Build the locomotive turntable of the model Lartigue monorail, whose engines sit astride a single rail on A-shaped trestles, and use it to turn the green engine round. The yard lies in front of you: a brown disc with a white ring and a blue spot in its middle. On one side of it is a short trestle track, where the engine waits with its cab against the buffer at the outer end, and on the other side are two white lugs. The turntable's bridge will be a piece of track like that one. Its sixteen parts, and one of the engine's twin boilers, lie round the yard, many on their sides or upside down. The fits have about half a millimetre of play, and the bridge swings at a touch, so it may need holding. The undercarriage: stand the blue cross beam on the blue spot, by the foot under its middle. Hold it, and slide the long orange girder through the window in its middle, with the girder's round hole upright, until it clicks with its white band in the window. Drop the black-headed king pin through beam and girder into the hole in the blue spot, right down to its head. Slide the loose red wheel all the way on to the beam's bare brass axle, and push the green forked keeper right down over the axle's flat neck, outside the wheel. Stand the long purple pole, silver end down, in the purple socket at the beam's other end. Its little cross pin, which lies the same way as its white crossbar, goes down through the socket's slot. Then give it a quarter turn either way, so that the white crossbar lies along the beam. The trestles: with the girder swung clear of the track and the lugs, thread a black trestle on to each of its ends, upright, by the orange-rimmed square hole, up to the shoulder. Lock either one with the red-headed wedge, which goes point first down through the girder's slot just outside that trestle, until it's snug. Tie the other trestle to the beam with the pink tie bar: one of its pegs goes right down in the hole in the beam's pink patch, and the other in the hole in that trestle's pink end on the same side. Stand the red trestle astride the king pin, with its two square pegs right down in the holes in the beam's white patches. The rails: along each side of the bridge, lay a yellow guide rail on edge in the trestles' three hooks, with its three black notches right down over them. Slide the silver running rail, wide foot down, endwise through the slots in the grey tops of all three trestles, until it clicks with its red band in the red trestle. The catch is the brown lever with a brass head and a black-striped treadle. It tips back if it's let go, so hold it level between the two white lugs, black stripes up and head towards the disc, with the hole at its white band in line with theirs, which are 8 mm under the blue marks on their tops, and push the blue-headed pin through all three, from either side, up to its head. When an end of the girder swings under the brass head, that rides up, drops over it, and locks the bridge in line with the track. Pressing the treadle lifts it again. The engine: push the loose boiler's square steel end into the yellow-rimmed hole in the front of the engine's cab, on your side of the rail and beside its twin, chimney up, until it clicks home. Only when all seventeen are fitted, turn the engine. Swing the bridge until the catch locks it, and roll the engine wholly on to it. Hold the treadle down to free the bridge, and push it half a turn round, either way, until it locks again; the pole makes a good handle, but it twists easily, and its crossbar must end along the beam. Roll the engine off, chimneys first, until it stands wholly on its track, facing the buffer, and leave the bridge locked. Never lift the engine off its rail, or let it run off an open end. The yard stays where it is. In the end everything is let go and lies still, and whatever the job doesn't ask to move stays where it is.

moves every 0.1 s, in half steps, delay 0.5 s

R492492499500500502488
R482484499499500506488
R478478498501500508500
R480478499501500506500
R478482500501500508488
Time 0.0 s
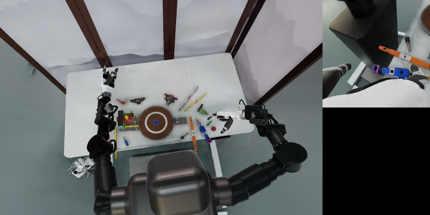C569 R572772326447559438440526576092e623703274 L429739404537429560442532574092e429734290

R476484500501500508488
R474486500500498510500
R471486501500498510500
R471486501498500510500
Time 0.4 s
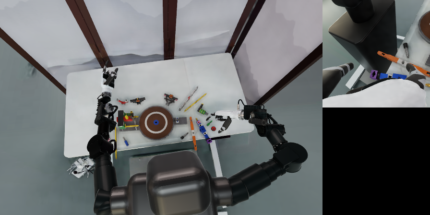C569 R569769325445556438439524576082e624702273 L429739404537429560442532574092e429734290

R472488499499500508500
R472488499499500508500
R478492500501500508500
R480492501501500508488
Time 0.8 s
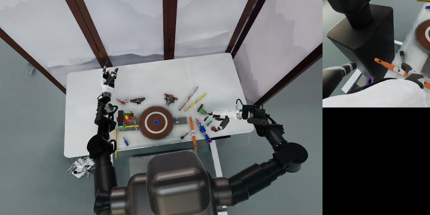C569 R564766326442553438437520575070e623702274 L429739404537429560442532574092e429734290

R476488498498500510488
R472486497498500510500
R472486497498500510500
R474486500498500510500
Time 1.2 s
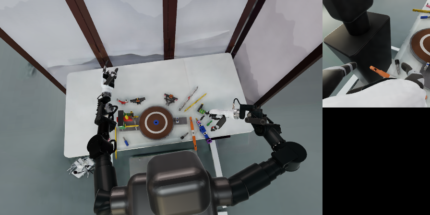C569 R559763326439549438437517576070e623703274 L429739404537429560442532574092e429734290

R474488500497500508500
R472488499497500508500
R476488498499500508500
R476486500500500510488
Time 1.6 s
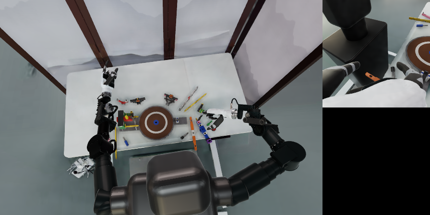C569 R554761326435544438436513576058e623704275 L429739404537429560442532574092e429734290

R476484500498500510488
R474484498496500510500
R474486500496502510500
R472486499498502510500
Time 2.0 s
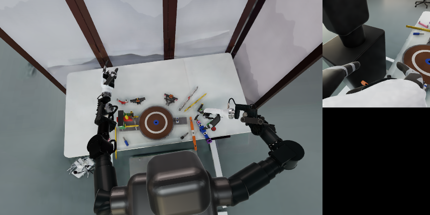C569 R549758326432539438436511576058e622705276 L429739404537429560442532574092e429734290

R472486497498502510500
R474486498496500510500
R480490499497500508500
R480488501497502508489
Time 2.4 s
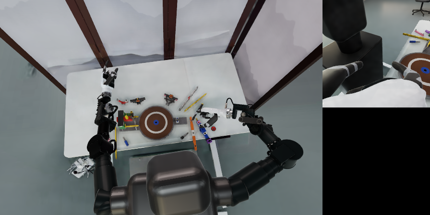C569 R545755326429533438436507577046e622705277 L429739404537429560442532574092e429734290

R476486500497502508489
R474486500496502510500
R474484500496502510500
R474484500494502509500
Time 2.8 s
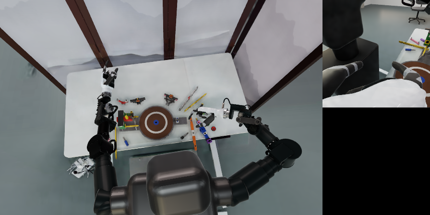C569 R540752326427528438437504577046e621706278 L429739404537429560442532574092e429734290

R474484500494504509500
R474486500496502510500
R476486498494502509500
R474484500494504509500
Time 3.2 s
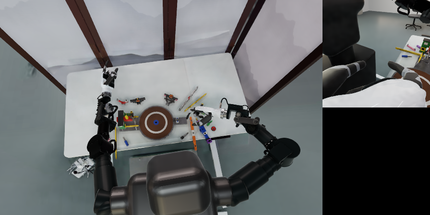C569 R535749326424522439438502578036e620707279 L429739404537429560442532574092e429734290

R474486500494506509500
R474486500492504511500
R476486500492504509500
R473486502494504509500
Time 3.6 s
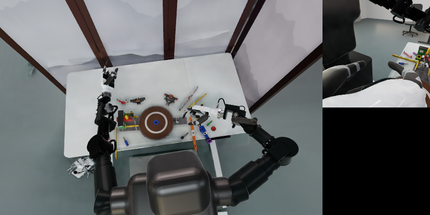C569 R530746327421514440440501580036e620708280 L429739404537429560442532574092e429734290

R484492499497502506500
R482494501493504505500
R477490504489508508500
R471490501489508508500
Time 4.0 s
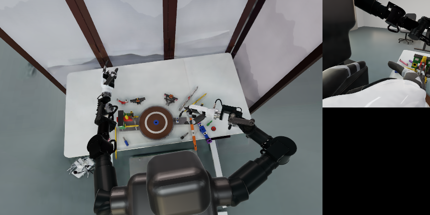C569 R525743327418506443443501582036e619709281 L429739404537429560442532574092e429734290

R471490503489508508500
R480492501491506507500
R479498503489508504500
R474500508485512504500
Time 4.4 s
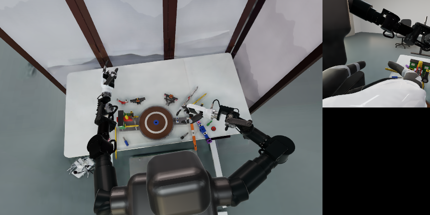C569 R521741328416500446446502584036e618710282 L429739404537429560442532574092e429734290

R469502505483514505500
R480502501487508504500
R484508499486508502500
R481514507482514499500
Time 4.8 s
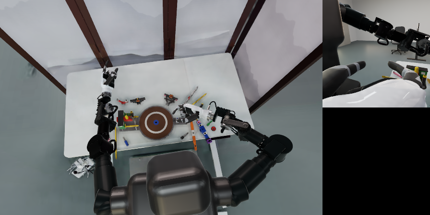C569 R517739329413491452452506587035e617712284 L429739404537429560442532574092e429734290

R479516505482514499500
R484518501484514497500
R488524502485514495500
R490526500483512495500
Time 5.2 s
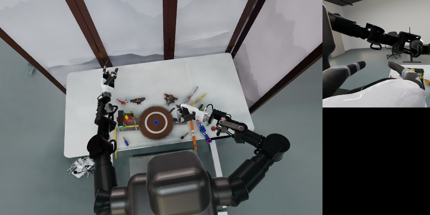C569 R512739331409485461459514590035e616714285 L429739404537429560442532574092e429734290

R492518499488508496500
R496520497491506494500
R502526498489508492500
R503528496489510492500
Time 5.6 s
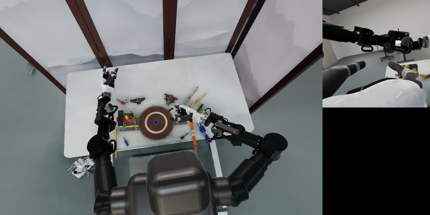C569 R509743333405483474470526592035e615715286 L429739404537429560442532574092e429734290

R503528496489510492500
R501520496491506494500
R503520496493506493500
R507526495491508490500
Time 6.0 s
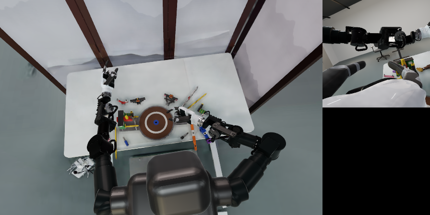C569 R508748334403485483478535591035e614716287 L429739404537429560442532574092e429734290

R507526495491508490500
R507526495491508490500
R505522495491506492500
R507522495493506493500
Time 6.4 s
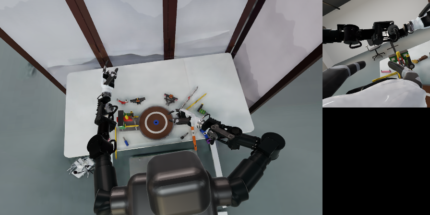C569 R509753334401490490486542590035e614717287 L429739404537429560442532574092e429734290

R511524496493506491500
R511526494491506490500
R511524494492508489500
R511524494494508489500
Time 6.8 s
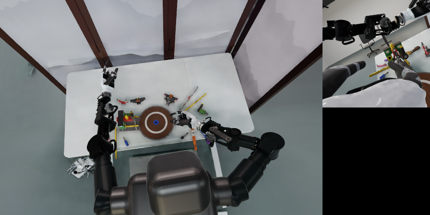C569 R511758333400496497495548588035e613717287 L429739404537429560442532574092e429734290

R505512495497502495500
R507512495497502495500
R515518496495506491500
R519520495494506489500
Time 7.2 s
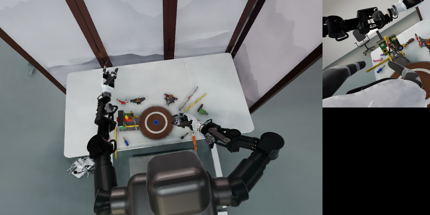C569 R514763333400503502504552585035e613717287 L429739404537429560442532574092e429734290

R519518495496506489500
R519518497496506489500
R515514496495504491500
R517512497497504491500
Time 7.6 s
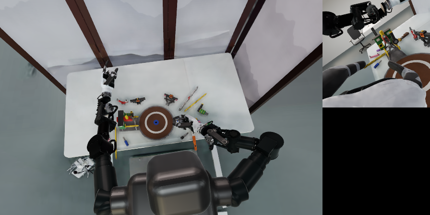C569 R516767332401509505510555583035e613717287 L429739404537429560442532574092e429734290

R519516495498506489500
R521518495496506489500
R519516497496506489500
R520512501500508488500e455402553
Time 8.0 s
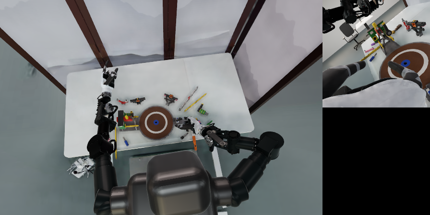C569 R520771331402517509517557580035e613716288 L429739404537429560442532574092e429734290

R511494510506506491500e454412549
R501476520510500491500e462436532
R511494506502502490500
R514500500502502490500
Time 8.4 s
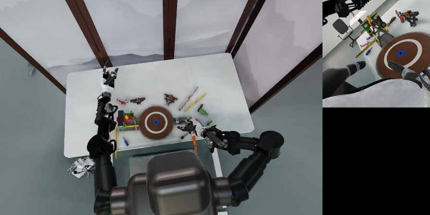C569 R524777328404525511524560577035e612713289 L429739404537429560442532574092e429734290

R514504498502502490500
R515506496500502490500
R515506496500502490500
R516504499500502490500
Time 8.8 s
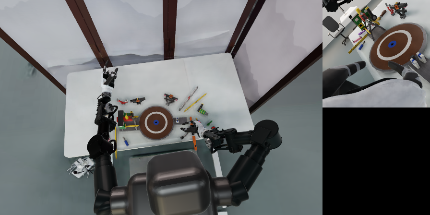C569 R529780328407533516533558574035e605700296 L429739404537429560442532574092e429734290

R517504497500502490500
R519506497500504490500
R517508495498502489500
R517508495498502489500
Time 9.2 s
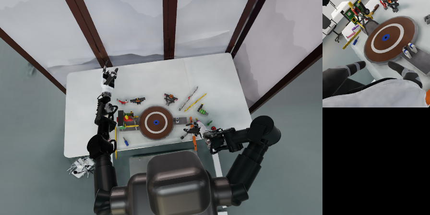C569 R534782327410541518540557572035e601694299 L429739404537429560442532574092e429734290

R519508495498504489500
R519506495500502490500
R521504495500502490500
R521504495500502490500
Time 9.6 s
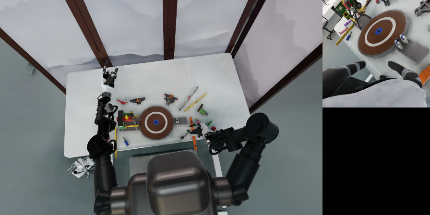C569 R539784326415548521547554570035e596690301 L429739404537429560442532574092e429734290

R521504497500502490500e468482507
R523504496498504489500e466482507
R517502497500502490500
R509502497501500494500
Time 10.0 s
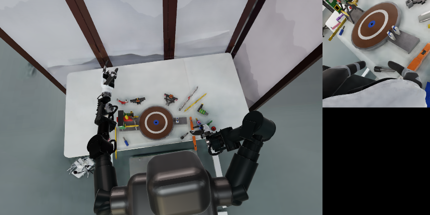C569 R544787325419555522554552567035e592687302 L429739404537429560442532574092e429734290

R515502496499502492500
R525504494498504489500e461482506
R523502496500502490500e454480507
R515500496500500490500
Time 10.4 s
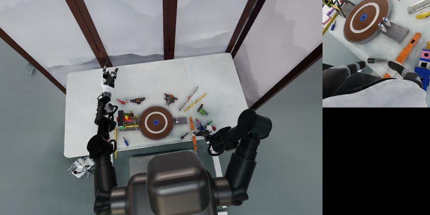C569 R549788324425561524560548564035e587684303 L429739404537429560442532574092e429734290

R521502493498502488500
R527502494498502488500
R517502497499502494500e457488505
R515502496499502494500e446488505
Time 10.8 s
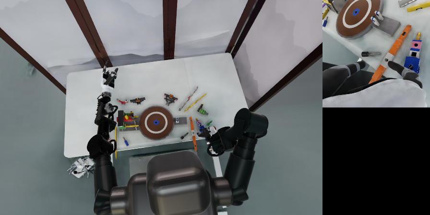C569 R554789323430566525565545562035e583682304 L429739404537429560442532574092e429734290

R511500498502498490500
R523502496500502488500
R528504492498504488500e459498503
R528506490498504489500e449498504
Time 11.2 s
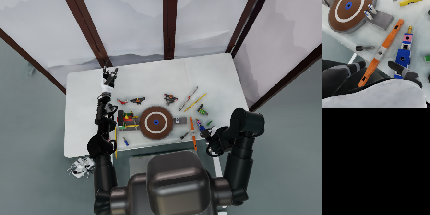C569 R559790322436572526569540559035e579681305 L429739404537429560442532574092e429734290

R517502495500500490500
R513502496499500492500
R506510499e461512504
R504520499501500496500e454520507
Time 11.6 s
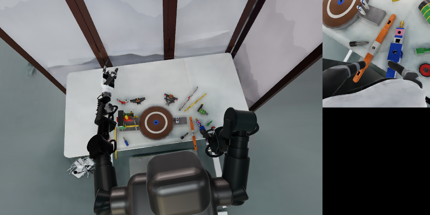C569 R564790321442576527574536558035e572680305 L429739404537429560442532574092e429734290

R498522500
R501522496
R503520496498502498500
R503518496e479520505
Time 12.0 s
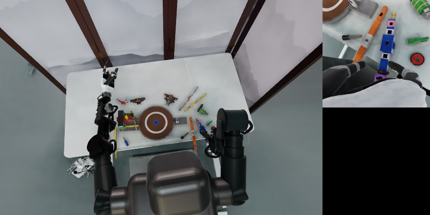C569 R568791320447580528577532556035e565681306 L429739404537429560442532574092e429734290

R500516498e477518502
R500516498
R500510498500500498500
R500508498
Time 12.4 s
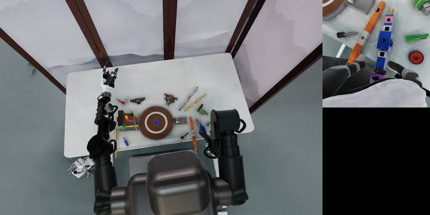C569 R569795320448581528577530556035e560685307 L429739404537429560442532574092e429734290

R496510499
R496510501
R498510502
R498510500
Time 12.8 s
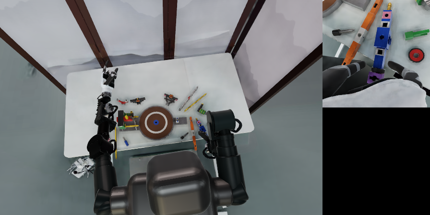C569 R569798320449582528578529555035e558688308 L429739404537429560442532574092e429734290

R498510500
R496508501
R496508499
R498508500
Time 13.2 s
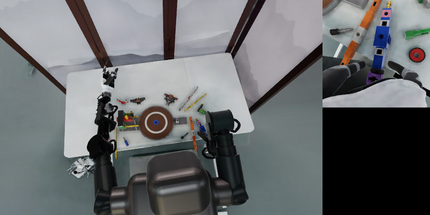C569 R569800320450582528578529555035e557690308 L429739404537429560442532574092e429734290

R498508500
R498508500
R498510500
R496508501
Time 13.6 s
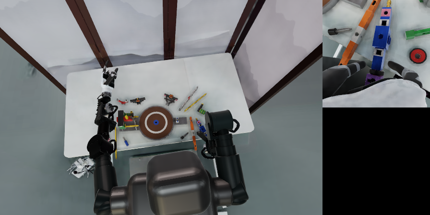C569 R568801320450582528578529555035e557691309 L429739404537429560442532574092e429734290

R498506500
R500502500
hold
hold
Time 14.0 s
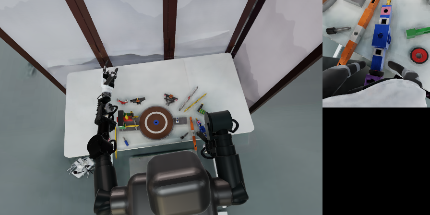C569 R568803320450582528578529555035e556693309 L429739404537429560442532574092e429734290

hold
R498506502
R495510503
R496510499
